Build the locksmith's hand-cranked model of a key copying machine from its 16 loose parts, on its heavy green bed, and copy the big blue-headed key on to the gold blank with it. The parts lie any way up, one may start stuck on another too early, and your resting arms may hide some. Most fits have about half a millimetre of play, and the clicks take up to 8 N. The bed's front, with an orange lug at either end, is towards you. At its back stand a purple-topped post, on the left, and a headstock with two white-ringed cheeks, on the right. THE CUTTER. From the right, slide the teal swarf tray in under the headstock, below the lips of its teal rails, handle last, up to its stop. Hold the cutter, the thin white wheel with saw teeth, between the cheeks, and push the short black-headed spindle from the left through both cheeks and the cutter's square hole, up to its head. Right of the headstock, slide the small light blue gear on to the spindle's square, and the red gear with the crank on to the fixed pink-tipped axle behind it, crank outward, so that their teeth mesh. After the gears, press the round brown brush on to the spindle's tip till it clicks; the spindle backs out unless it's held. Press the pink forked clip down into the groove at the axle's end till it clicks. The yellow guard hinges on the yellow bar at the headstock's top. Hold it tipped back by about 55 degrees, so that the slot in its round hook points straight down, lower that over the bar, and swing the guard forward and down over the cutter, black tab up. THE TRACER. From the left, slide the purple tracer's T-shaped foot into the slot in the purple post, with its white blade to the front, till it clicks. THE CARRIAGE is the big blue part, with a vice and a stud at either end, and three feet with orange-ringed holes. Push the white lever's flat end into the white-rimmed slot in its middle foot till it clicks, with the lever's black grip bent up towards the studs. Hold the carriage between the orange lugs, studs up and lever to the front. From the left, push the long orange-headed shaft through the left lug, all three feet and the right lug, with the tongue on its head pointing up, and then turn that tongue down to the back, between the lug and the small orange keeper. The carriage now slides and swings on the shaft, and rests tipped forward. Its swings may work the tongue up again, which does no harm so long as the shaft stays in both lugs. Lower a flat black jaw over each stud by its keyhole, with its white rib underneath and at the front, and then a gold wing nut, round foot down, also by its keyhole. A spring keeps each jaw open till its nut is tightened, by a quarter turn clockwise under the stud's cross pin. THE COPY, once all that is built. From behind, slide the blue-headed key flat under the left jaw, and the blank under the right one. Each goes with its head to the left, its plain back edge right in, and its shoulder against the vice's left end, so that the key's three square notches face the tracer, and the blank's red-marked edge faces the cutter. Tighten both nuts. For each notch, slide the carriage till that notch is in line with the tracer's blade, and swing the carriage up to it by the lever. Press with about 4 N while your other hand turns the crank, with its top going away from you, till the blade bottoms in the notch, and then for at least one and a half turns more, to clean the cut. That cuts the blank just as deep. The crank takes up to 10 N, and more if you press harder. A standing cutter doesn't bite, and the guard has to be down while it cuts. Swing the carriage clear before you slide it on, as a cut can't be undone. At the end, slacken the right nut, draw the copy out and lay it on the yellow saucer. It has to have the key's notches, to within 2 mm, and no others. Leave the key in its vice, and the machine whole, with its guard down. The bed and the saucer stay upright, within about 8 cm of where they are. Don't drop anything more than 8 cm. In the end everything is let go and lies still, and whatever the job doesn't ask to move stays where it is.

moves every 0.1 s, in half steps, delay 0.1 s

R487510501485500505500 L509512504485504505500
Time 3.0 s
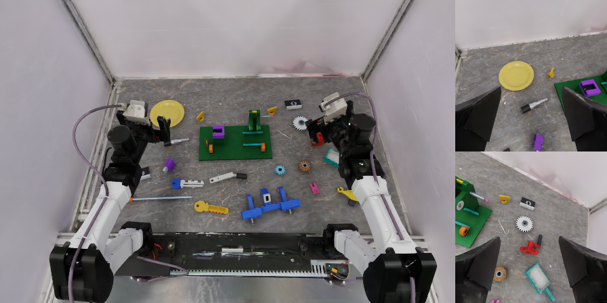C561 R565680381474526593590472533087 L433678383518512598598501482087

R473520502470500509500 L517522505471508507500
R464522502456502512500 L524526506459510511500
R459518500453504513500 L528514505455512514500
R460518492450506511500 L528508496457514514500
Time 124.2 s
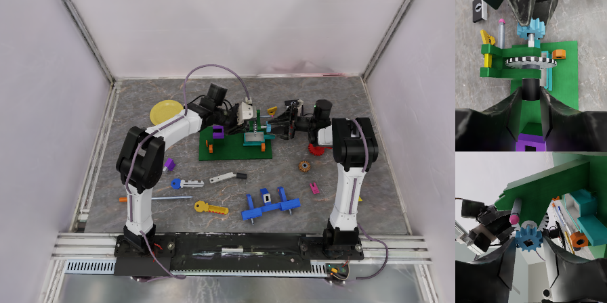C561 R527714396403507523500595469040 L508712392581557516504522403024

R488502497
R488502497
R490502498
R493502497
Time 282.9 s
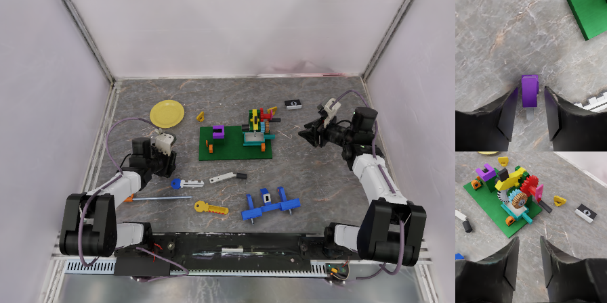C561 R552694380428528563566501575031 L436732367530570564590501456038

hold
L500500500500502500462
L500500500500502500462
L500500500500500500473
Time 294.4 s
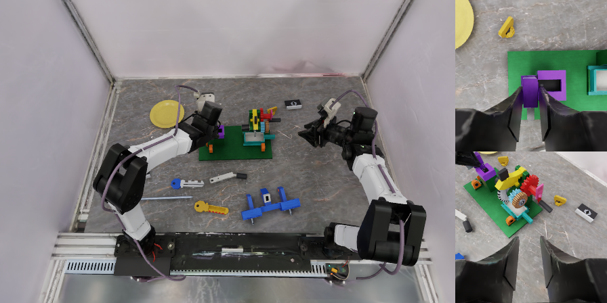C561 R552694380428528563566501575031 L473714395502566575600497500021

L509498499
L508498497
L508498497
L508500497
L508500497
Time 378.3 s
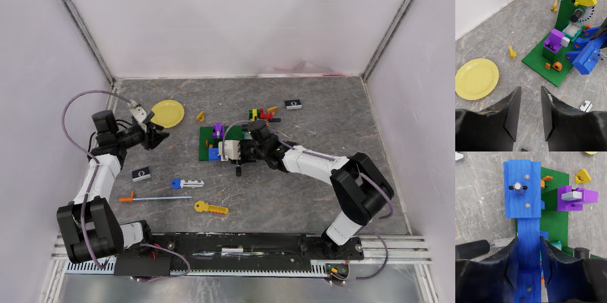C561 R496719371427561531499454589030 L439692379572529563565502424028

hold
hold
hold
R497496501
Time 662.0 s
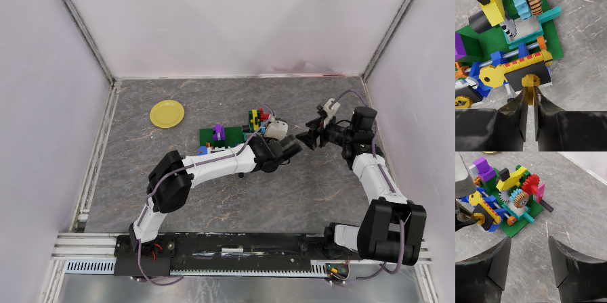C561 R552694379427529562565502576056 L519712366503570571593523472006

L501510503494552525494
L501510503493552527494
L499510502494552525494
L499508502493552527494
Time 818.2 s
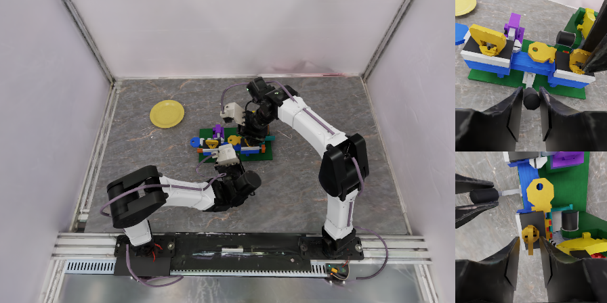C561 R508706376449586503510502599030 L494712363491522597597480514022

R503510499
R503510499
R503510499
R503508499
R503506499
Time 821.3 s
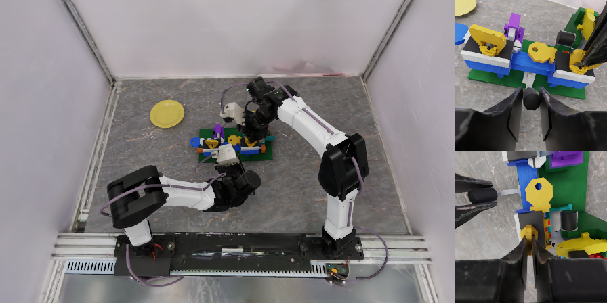C561 R509707376449586503510502599006 L494712363491522597597479514024

L495510496497502507517
L485524489491504522500
L480516481490504528500
L479506474489504530500
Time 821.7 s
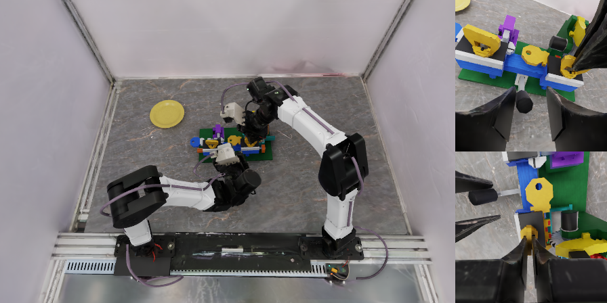C561 R509707376449586503510503599006 L496710364492521597595472514043

L477496466490506533500
L477488462492506534500
L477480462493506532500
L475478466496504531500
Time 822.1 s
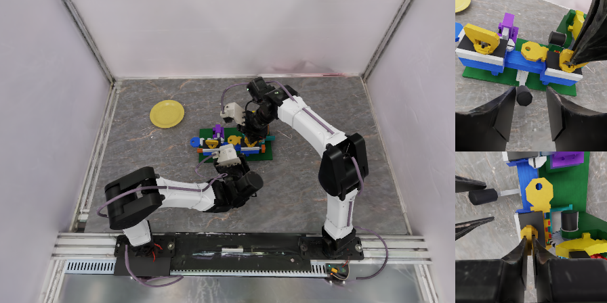C561 R509707376449586503510503599006 L496709361494523597596476512043

L467478475497504527500
R500500500 L458478482498508525500
R497502497506500501495 L446476488499510523500
R495502496513500501495 L438484487497514527500
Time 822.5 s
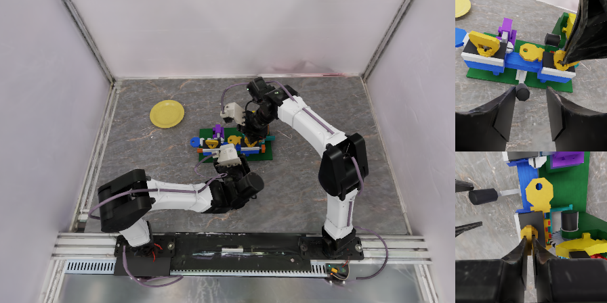C561 R509707376449586502510503599006 L496704359496523597597476509043

R497504492517500501495 L434496487496518531500
R498504490520500500495 L433504489495518533500
R496506490522502499495 L431508493494518534500
R496506490522502499495 L436508492494520534500
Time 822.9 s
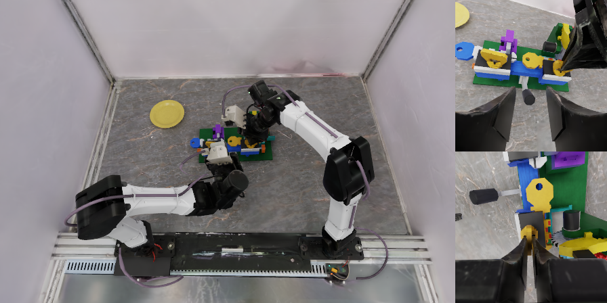C561 R509707375448585507509498600006 L491698358504521598597475502043

R498506490522502499495 L439510491494520534500
R498506490522504499495 L439514489494520534500
R498506490524504499495 L439518489494520534500
R498506490524504499495 L442522488494520534500
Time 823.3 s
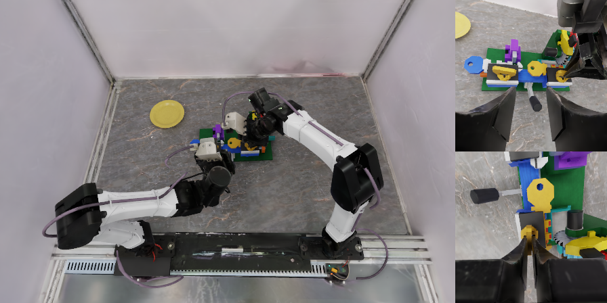C561 R509708372447584514508489599006 L485693358511520597597475494043

R498506490524506499495 L442524488494522534500
R499506491524506499495 L445526487492522534500
R498504495520506500495 L455536488491518535500
R499502497520506500495 L460542487491516537500
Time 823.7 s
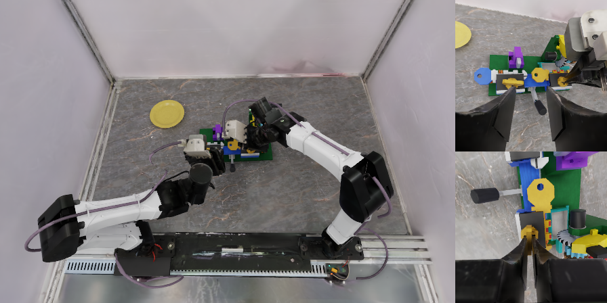C561 R509709370447582522507479597006 L480687358518518597596474487043

R499502497517506501495 L463552484490516539500
R499502497517506501495 L458556486490514539500
R500500500515506500495 L458554486489512537500
R500500500515506500495 L462552488490510535500
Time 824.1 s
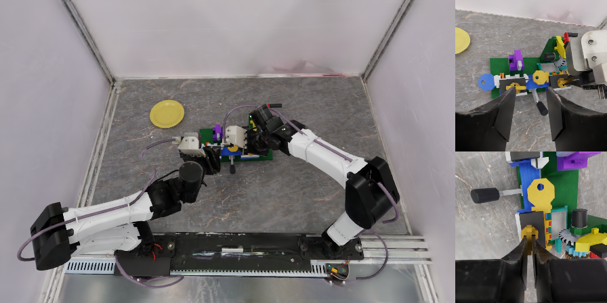C561 R509710368447580527507473596006 L477685357523517596595475481043

R500500500515506500495 L463556489489510537500
R501502498517506501495 L463556491489512537500
R500500500517506501495 L461556490489512537500
R501500503513506501495 L466560488490510535500
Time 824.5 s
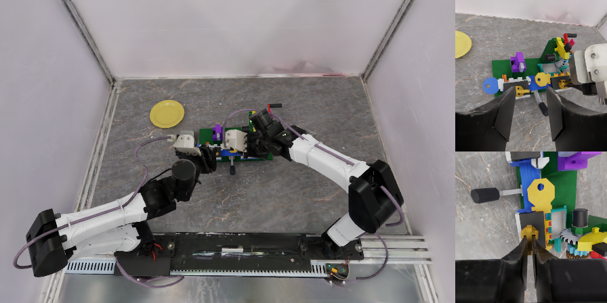C561 R509711367447579530507468595006 L475683358526517595595476478043

R500498504511506500495 L473564486490508535500
R499496506508506501495 L479568487488506534500
R499496506506506501495 L479568489488504534500
R499496506506506501495 L479566489489502532500
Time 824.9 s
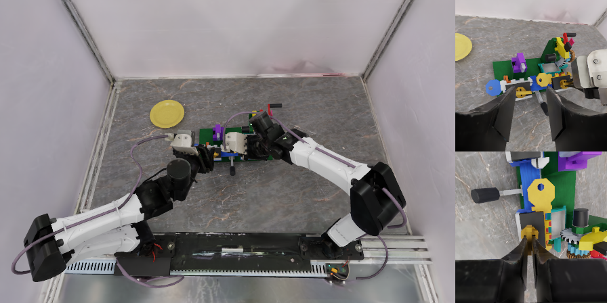C561 R509711367447578532507466594006 L474683358528517594594477476043

R499496506506506501495 L478564491489502532500
R501496507506506501495 L478558491489502530500
R501494507504506502495 L483542493492502523500
R501494509504506502495 L489526495495500513500
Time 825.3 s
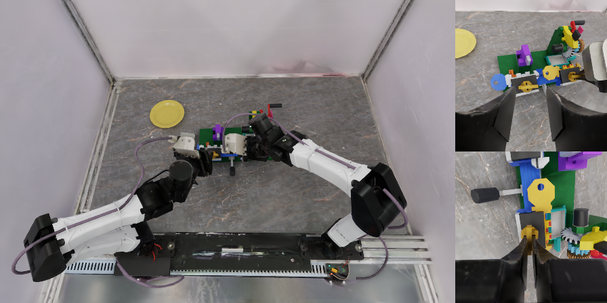C561 R508711366447578534507465593006 L472688357527523594596485476043

R501494509 L494514498497500507500
R501494507 L498504499
R501494507
R501494507 L502496501
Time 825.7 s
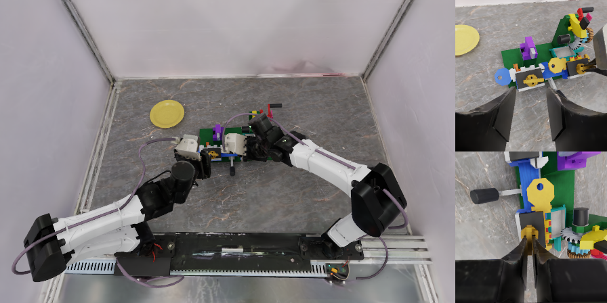C561 R508711367448578534509465593006 L471692356527526593596491475043

R501494507 L502494501
R501494507 L502494501
R501496507 L502494501
R499496506 L502494501
R498496504 L501494503
R498496504 L502494501
R498496504 L502494501
R498496504 L502494501
R497496501 L501496503
R497496501 L501496503
R499496502 L502496501
R499496502 L502494501
R499496502 L502494501
R497496501 L502494501
R499496502 L501494503
R499500497506498501495 L494492504501504498500
R501504494514500502495 L484490506501506498500
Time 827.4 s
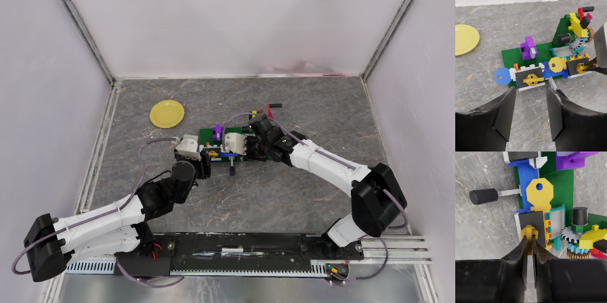C561 R508711367447578535510465593006 L471692356527527593596491475043

R500506489519500502495 L479486508503510499500
R502508490522500500495 L478488506502514501500
R502508490522500500495 L480496502499518506500
R503510488522500499495 L483506499498520510500
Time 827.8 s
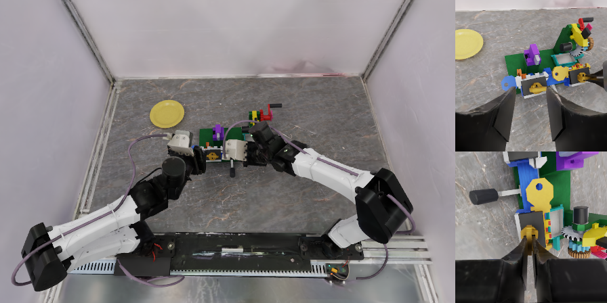C561 R508713365447574542510456589006 L467688359527523593596487475043

R503506493516500498495 L484512496497522512500
R503504497508500497495 L485514494496522514500
R505504498 L485516494496522514500
R503504497 L487516495495522513500
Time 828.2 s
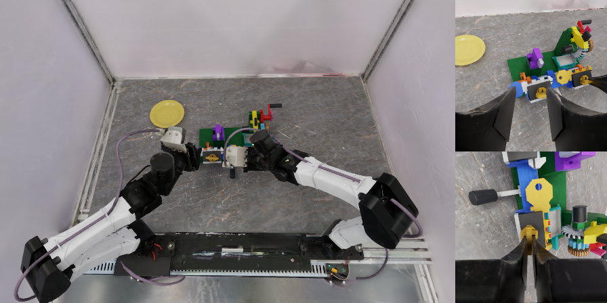C561 R508713364446570547511450586006 L463686360531523592595488471043

R503504497 L487516495495522511500
R503504497 L490514493495522511500
R503504497 L491508492498522510500
R503504497 L492506492498522510500
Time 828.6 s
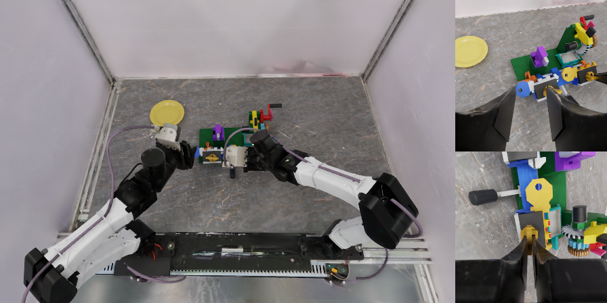C561 R508713364446570547511450586006 L460686362535525590594490467043

R503504497 L492504492499522508500
R503504497 L492502494499520508500
R503504497 L493498495499520506500
R503504497 L493494495501522507500
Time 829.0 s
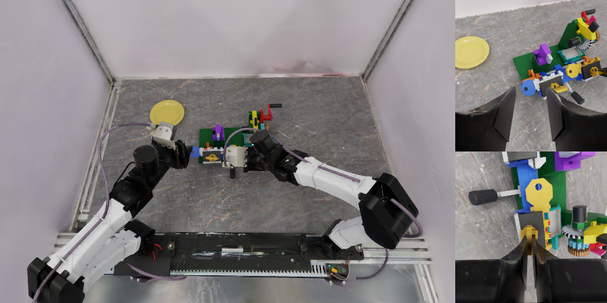C561 R508713364446570547511450586006 L456687363538526588592491462043

R503504497 L493488495501522507500
R503504497 L495484496502522505500
R503504497 L495482496502522505500
R503504497 L495486496502522505500
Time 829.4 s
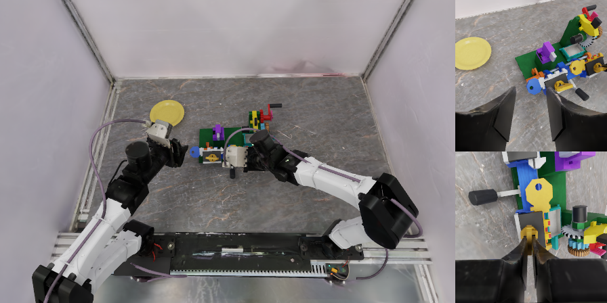C561 R508713364446570547511450586006 L453686364542527587591492459043

R503504497 L495490496502522505500
R503504497 L495492496502522505500
R503504497 L498490495502522505500
R503504497 L498488495500522504500
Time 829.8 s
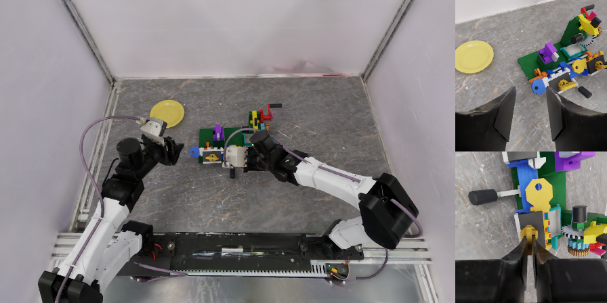C561 R508713364446570547511450586006 L450685365545527585589493455043

R503504499 L502490494500520504500
R503504499 L502490494500518504500
R503502499 L501492494500518504500
R503502499 L497492497500516504500
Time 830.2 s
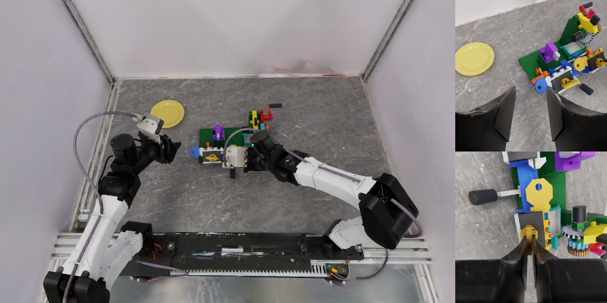C561 R508713364446570547510450586006 L448685365549528583587494451043

R503502499 L500492496500514504500
R503502499 L506494492501512503500
L511496489501512503500
L508496491501510503500
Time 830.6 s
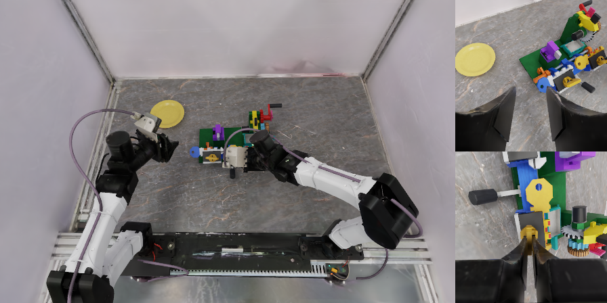C561 R508713364446570547510450586006 L446684366550529582586494449043

L508496491501510503500
L508496492501508503500
L505496493502506501500
L504494495
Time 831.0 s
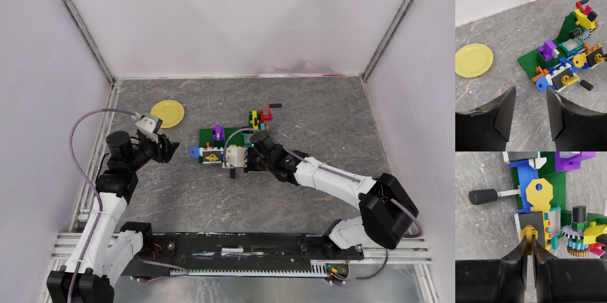C561 R508713364446570547510449586006 L447684365552529580585495447043

L502496496
hold
hold
hold
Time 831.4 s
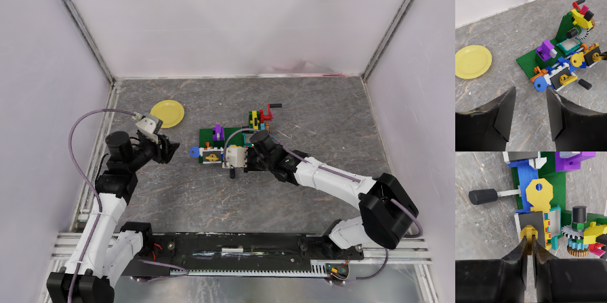C561 R508713364446570547510449586006 L448684365554528580584495445043

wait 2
R502504496499486493495
R502506494498472484495
R501506494499460478495
R501506494498454473495
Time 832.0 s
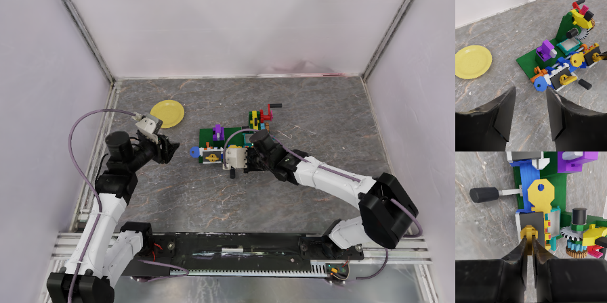C561 R508713364446572545503449586006 L448684365554528580584496445043

R502508494498452473495
R503508493498452473495
R503508493498452473495
R503508493498454473495
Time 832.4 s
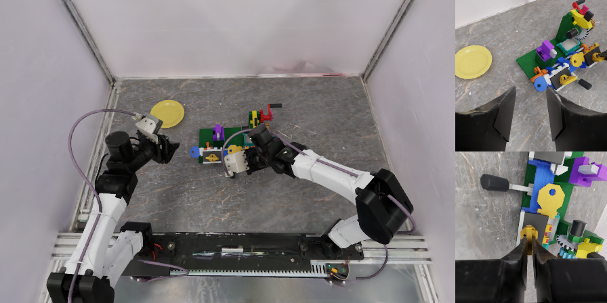C561 R508714363448579533477449583006 L448684365554528580584496445043

R503508493498454475495
R503508493496456474495
R505508493495456476495
R504508495495456476495
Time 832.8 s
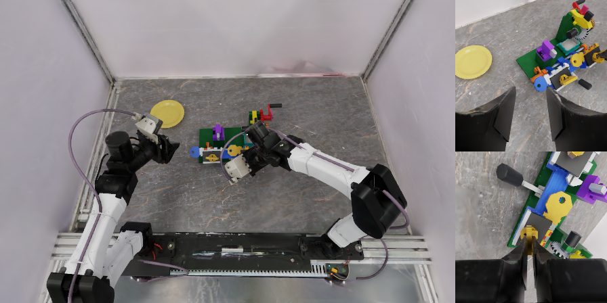C561 R509714363453585523452454574006 L448684365554528580584496445043

R502508494495456476495
R499506493497456477495
R501506494497456477495
R501508494497456477495
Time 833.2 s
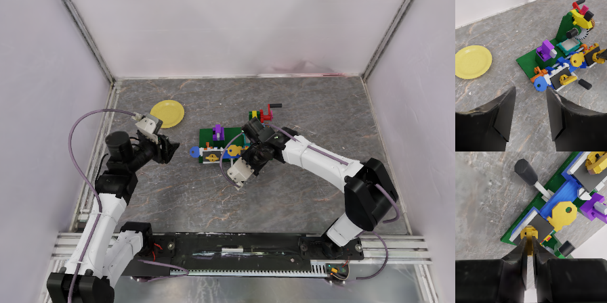C561 R509714362461591513431462561006 L448684365554528580584496445043

R501508494497456477495
R501508494497456477495
R500508496497458477495
R499508497497460477495
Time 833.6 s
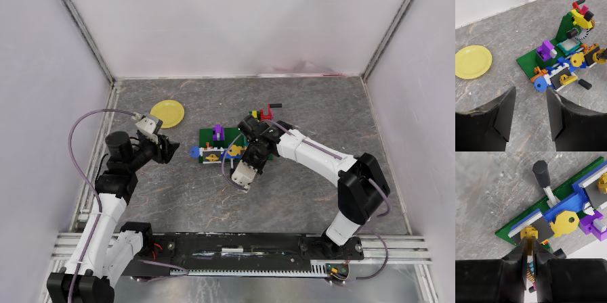C561 R509714362470595506415471545006 L448684365554528580584496445043

R500508500499472482495
R500506500498484488495
R498506499500494496495
R497506501
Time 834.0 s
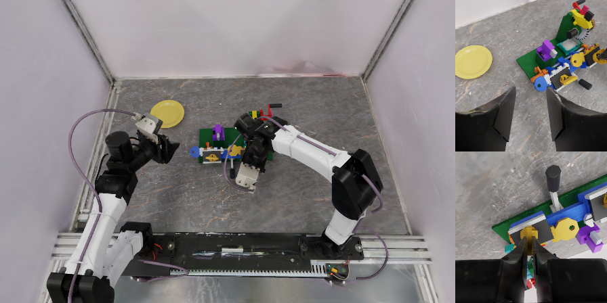C561 R510714362478597502408478532006 L448684365553528580584496446043

R497506501
R497506501
R497506501
R497506501
